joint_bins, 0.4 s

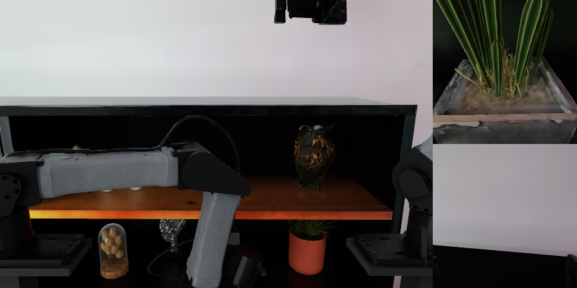R joints 38 58 66 -23 30 8, 310 -176 611, 97 12 -22, 12 -99 -1, 98. L joints -71 181 77 83 -77 -20, 279 -7 54, 99 11 -8, 11 -99 -1, 76. Camera -415 5 494, 98 0 -22, 0 -100 0

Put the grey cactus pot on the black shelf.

128 128 128 128 128 128 254 128 130 131 127 127 126 254
